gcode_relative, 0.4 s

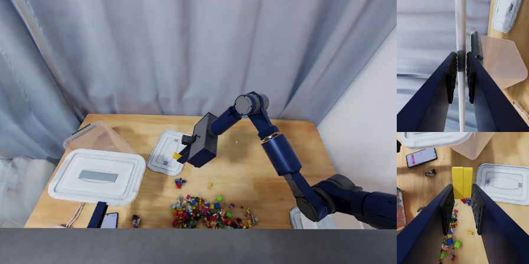R 464 52 247, 0 56 -83, 99 -13 -9, 20. L 312 312 180, 99 -11 6, 6 0 -100, 11. Base. Camera 119 2 824, 62 -1 -78, 0 -100 1

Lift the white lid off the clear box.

T1 G91 G1 X-15.1 Y74.9 Z20.3 A11.1 B-6.5 C14.4 S14.6
T2 G91 G1 X-1.8 Y-2.2 Z-20.9 A-0.1 B-0.1 C1.0 S0.0
